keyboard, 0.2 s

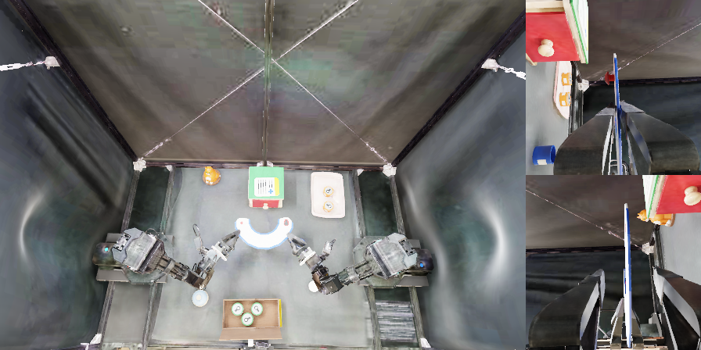R 115 1095 273, -55 -1 83, 1 100 1, 37. L -78 1098 287, 59 0 81, -1 -100 0, 1. Camera 1258, 1 90 43, 100 -1 0

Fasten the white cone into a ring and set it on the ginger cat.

R> a1 w2 x1 L> x1
